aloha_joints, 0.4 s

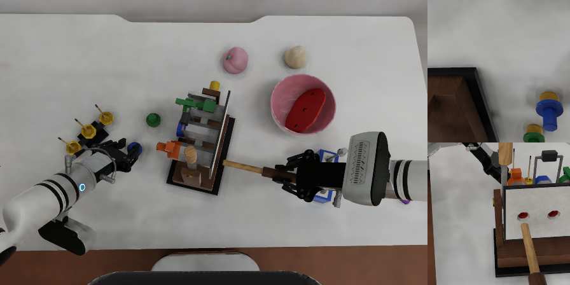R joints 4 80 -112 -97 96 57 290, 263 -144 158, 17 69 -71, 97 -24 0, 17. L joints 2 -91 131 104 -24 -29 155, 331 163 93, 58 -38 -72, 39 90 -16, 27. Camera 149 3 782, 27 -3 -96, -1 -100 3
[0.042, -1.584, 2.286, 1.808, -0.416, -0.507, 2.708, 0.47, 0.066, 1.389, -1.961, -1.690, 1.680, 0.999, 5.054, 0.30]

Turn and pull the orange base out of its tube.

[0.022, -1.399, 2.130, 1.948, -1.030, -0.584, 2.328, 0.48, 0.066, 1.389, -1.961, -1.690, 1.680, 0.999, 5.054, 0.00]
